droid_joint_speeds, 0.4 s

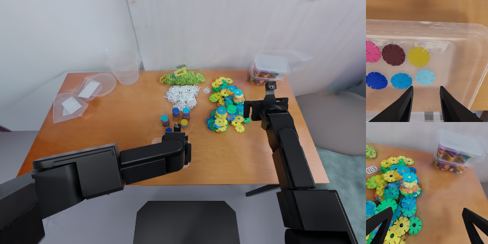R joints -5 9 0 -87 1 0 34, 605 -278 130, 85 -10 -52, -2 -99 17, 99. L joints 29 -15 -80 90 54 70 -67, 404 46 29, -3 0 -100, -3 -100 0, 38. Torso joints 16. Base. Camera 219 25 641, 50 0 -87, 0 -100 0

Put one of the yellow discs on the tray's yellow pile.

[0.00, 0.00, 0.00, 0.00, 0.00, 0.00, 0.00, 0.01, 0.36, 0.01, -0.08, 0.15, -0.02, 0.18, -0.27, 0.48, 0.000, 0.000, 0.000, 0.000]
